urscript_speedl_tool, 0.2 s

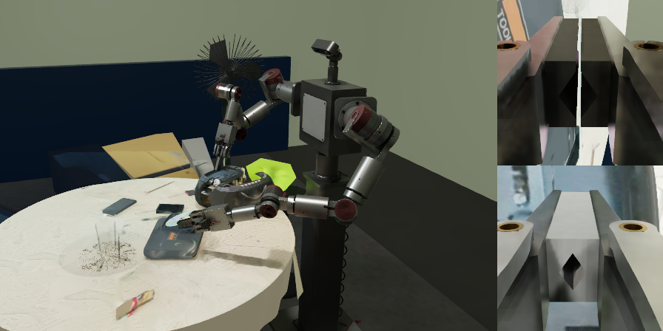R -142 715 1934, -25 92 -29, -77 -1 64, 0. L -243 766 1471, -89 32 32, -30 -95 10, 1. Camera 870, 0 34 94, 100 0 0

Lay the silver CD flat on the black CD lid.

speedl(in_tool([0.000, 0.000, 0.000, 0.00, 0.00, 0.00]), a=5) # right
rq_move(255) # right
speedl(in_tool([-0.157, -0.001, 0.060, 0.01, -0.02, -0.02]), a=5) # left
rq_move(255) # left
